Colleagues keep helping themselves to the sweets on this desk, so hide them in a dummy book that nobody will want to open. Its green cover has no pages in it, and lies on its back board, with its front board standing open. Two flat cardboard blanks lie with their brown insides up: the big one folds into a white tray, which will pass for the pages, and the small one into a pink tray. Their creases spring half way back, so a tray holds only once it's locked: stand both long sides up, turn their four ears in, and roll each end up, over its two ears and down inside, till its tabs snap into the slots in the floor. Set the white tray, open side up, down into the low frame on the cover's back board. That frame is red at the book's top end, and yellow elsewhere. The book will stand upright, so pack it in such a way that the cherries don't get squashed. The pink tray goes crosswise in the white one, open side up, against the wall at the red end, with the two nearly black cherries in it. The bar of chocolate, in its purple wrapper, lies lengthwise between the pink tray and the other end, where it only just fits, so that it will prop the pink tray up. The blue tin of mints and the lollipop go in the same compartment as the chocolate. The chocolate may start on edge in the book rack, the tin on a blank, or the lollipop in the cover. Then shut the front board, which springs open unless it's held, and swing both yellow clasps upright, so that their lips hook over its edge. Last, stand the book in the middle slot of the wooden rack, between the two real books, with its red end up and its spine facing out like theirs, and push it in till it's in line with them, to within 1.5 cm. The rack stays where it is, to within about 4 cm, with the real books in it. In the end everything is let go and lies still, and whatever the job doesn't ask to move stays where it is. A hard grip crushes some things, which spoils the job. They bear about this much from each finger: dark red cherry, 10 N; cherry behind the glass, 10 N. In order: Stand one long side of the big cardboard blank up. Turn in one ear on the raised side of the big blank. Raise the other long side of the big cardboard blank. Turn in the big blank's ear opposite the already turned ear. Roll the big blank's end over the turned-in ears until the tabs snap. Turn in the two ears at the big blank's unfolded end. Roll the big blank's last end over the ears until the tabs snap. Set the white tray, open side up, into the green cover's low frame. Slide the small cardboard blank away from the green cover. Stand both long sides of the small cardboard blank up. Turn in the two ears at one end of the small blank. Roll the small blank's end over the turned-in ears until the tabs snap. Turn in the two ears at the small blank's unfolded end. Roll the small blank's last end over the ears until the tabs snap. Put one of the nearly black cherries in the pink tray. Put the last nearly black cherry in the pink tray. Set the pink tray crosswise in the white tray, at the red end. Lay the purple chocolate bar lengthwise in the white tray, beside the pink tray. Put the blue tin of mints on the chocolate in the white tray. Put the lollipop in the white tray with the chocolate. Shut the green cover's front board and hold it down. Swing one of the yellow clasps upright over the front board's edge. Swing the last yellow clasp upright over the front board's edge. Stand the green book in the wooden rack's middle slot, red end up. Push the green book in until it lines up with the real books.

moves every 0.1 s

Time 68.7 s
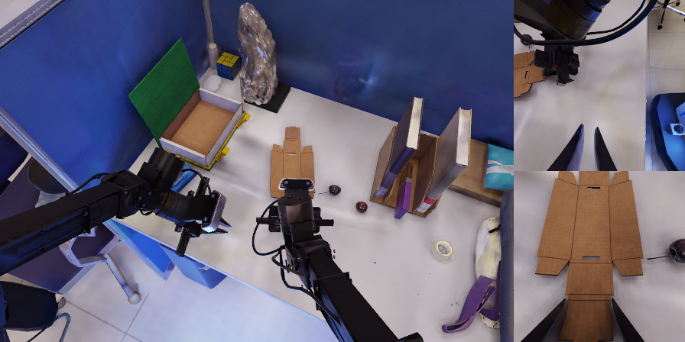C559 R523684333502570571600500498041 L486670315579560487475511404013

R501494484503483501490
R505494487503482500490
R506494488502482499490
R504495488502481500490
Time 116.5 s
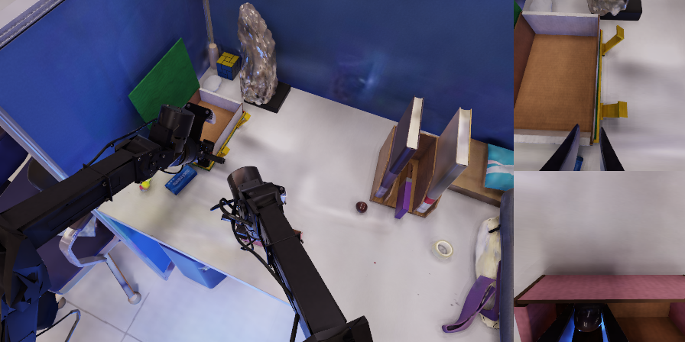C559 R504686317505599515595500470024 L471668368528573563591500459021

R501496502
R501495502
R501495502
R501495502
R501496502
R501496501
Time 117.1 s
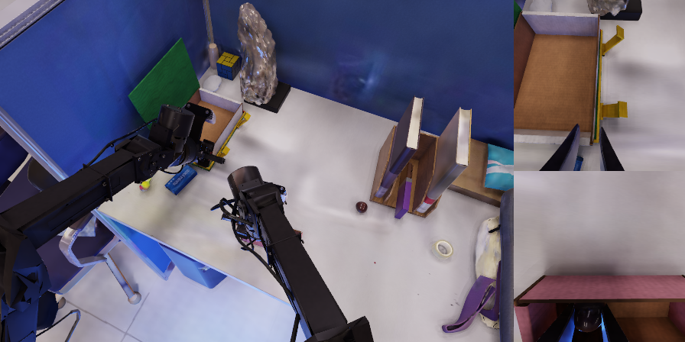C559 R504685317505599516595500469024 L471668368528573563591500459021

R500497501
hold
hold
hold
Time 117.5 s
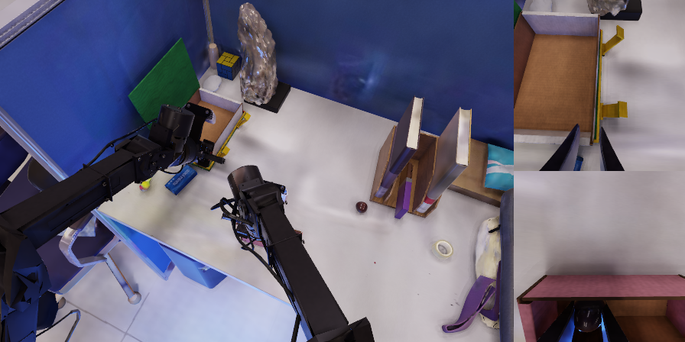C559 R504685317505599516595500469024 L471668368528573563591500459021

R500500500500500500514
R500500500500500500514
R500500500500500500508
hold
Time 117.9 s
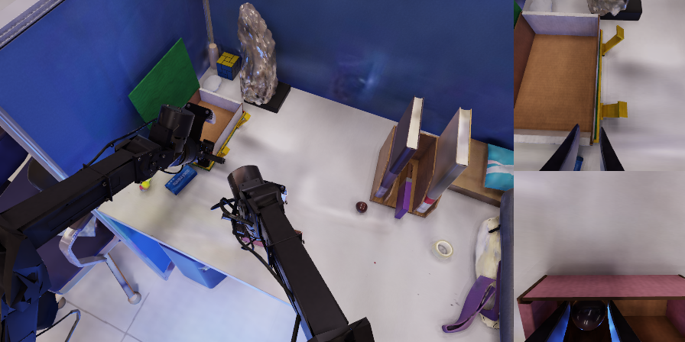C559 R504685317505599516595500469037 L471668368528573563591500459021

hold
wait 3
R500487500
R500473500
R507469500501503498500
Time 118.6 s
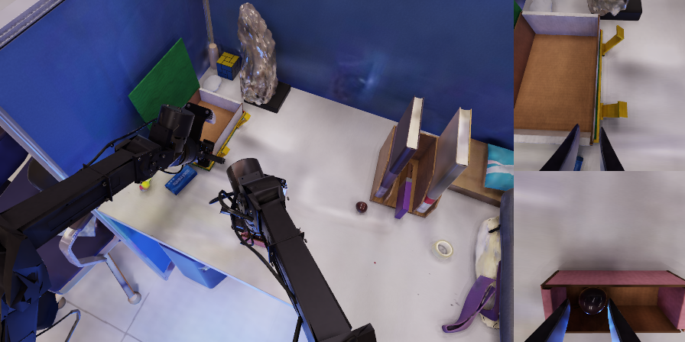C559 R504678319505598518595501469037 L471668368528573563591500459021

R515472499501507496500
R527485501504513494500
R534494505506517492500
R538500509508519491500
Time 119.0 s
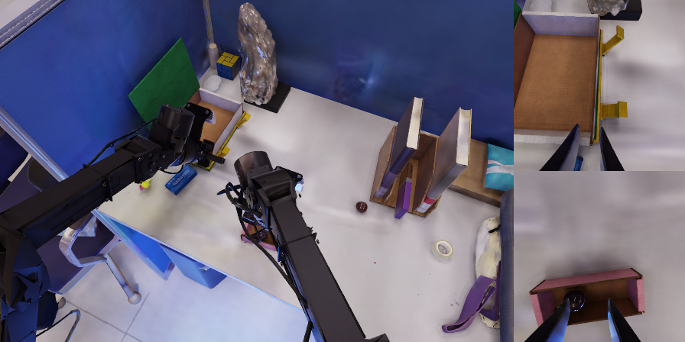C559 R514672320516596522589496455037 L471668368528573563591500459021

R537501510509519491500
R536499510510519491500
R536498510510519491500
R536499509510519491500
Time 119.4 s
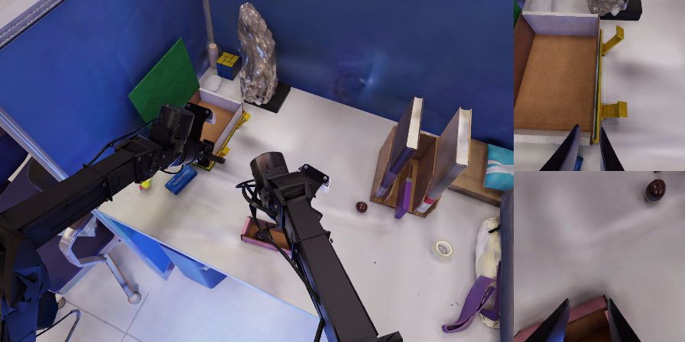C559 R527672323533590527575493435037 L471668368528573563591500459021

R537499509510519491500
R537499509510519491500
R537499509509519491500
R538502508509519491500
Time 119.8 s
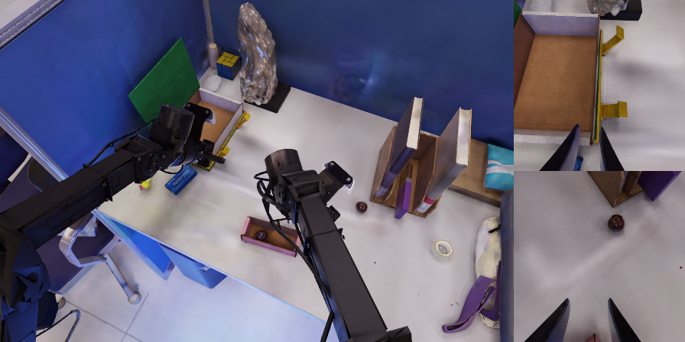C559 R540671327548583529558495418037 L471668368528573563591500459021

R538503507508519490500
R534502507508518491500
R531502505507516492500
R522503502504512494500
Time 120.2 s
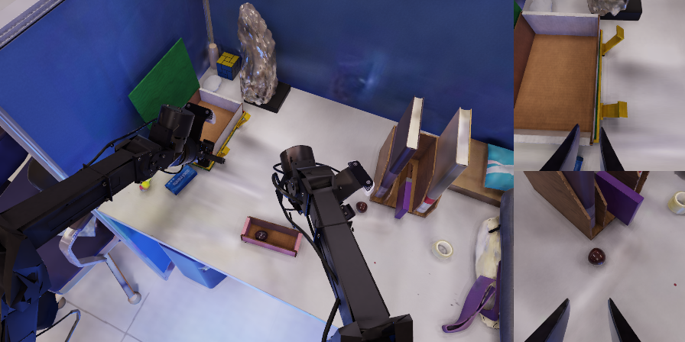C559 R552671331561575526539500408037 L471668368528573563591500459021

R515502501502508495500
R507503499500504497500
R504503498
R503503498
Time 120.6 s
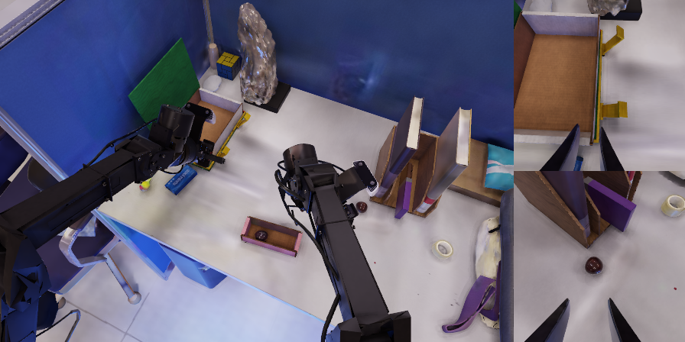C559 R554670331564573524535501406037 L471668368528573563591500459021

R503503499
R503503499
R503503498
R502503498
R501502499
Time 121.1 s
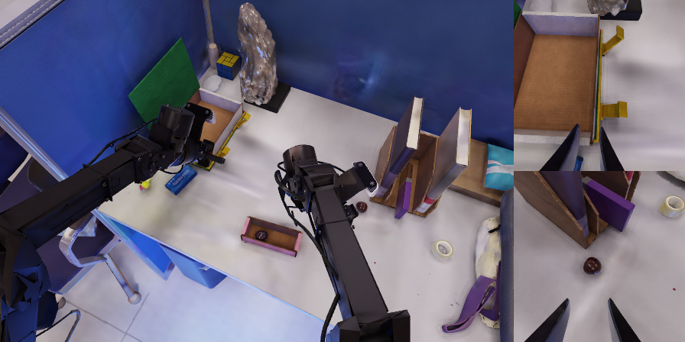C559 R555671331565572524534500406037 L471668368528573563591500459021

hold
hold
hold
hold
R506508502502496496508
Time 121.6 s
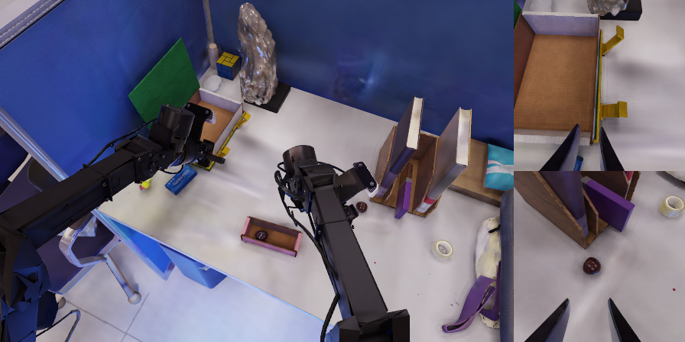C559 R555672330565572524535499406039 L471668368528573563591500459021

R513517504503493492508
R517519509505491490505
R517512512507492491500
R511504510506494494500
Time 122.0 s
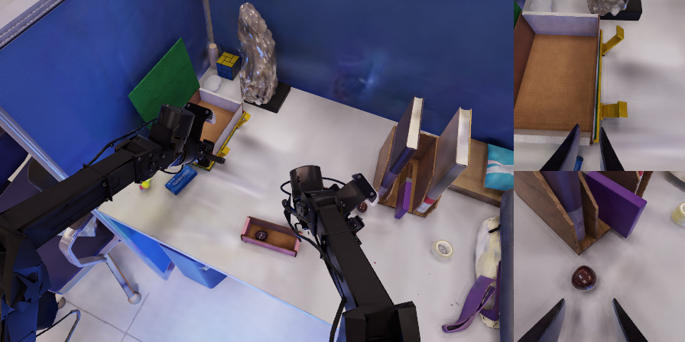C559 R561681331570564531542497409045 L471668368528573563591500459021

R508500510504496497500
R508500509503497499500
R508502508
R507504506
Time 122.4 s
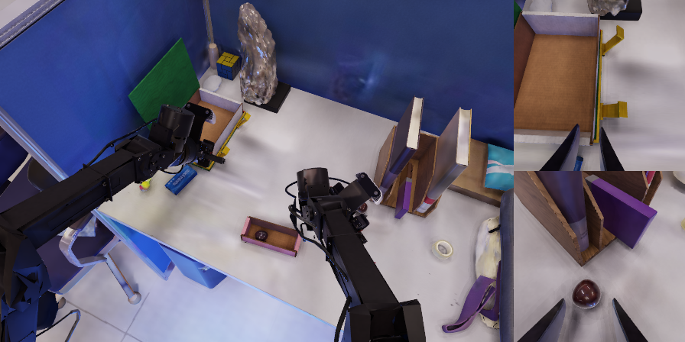C559 R565682333571562535544499410045 L471668368528573563591500459021

R504504505
R503506504
R502506505
R503507505
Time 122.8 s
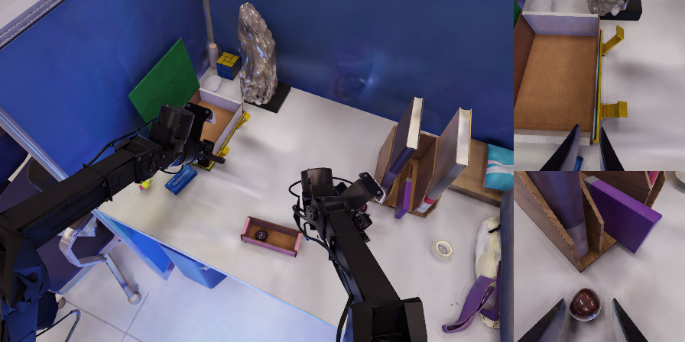C559 R567684334571561535544499410045 L471668368528573563591500459021

R503507505
R501504505
R498501504
R497500504
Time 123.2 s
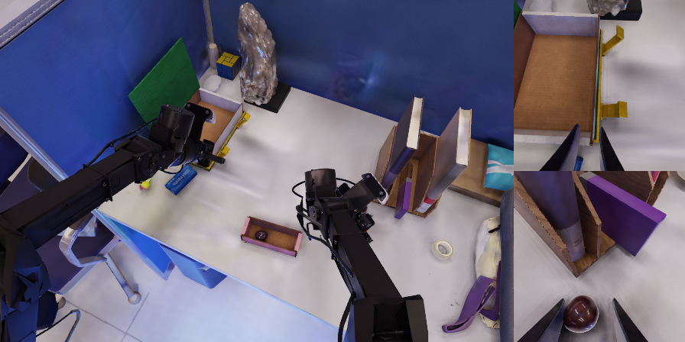C559 R568685334571561534544499410045 L471668368528573563591500459021

R497500504
R497500504
R497501503
R498500502
R498500501
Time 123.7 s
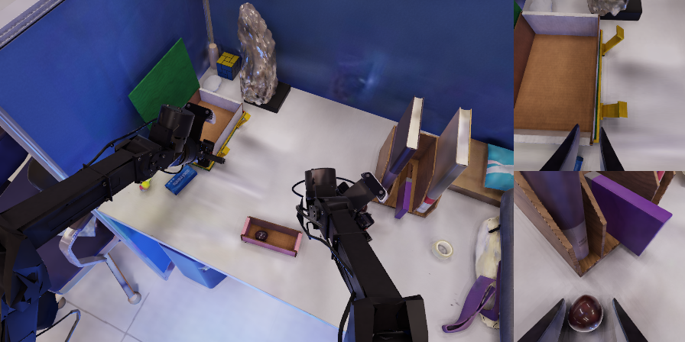C559 R568685335570562535545500411045 L471668368528573563591500459021

hold
hold
hold
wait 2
R500500500500500499495
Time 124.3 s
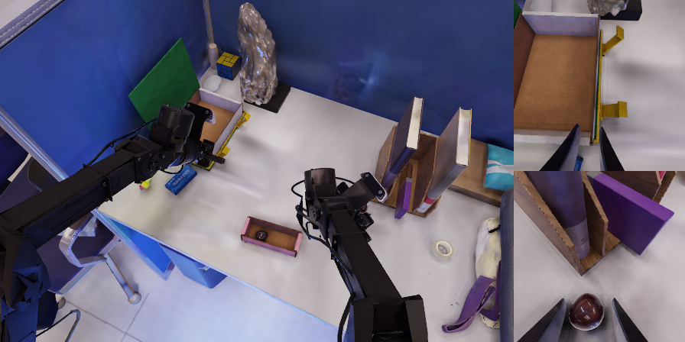C559 R567685335570562536545500411044 L471668368528573563591500459021

R501500500500500499495
R501500500500500499495
R501500500500501500495
R501499500500501500495
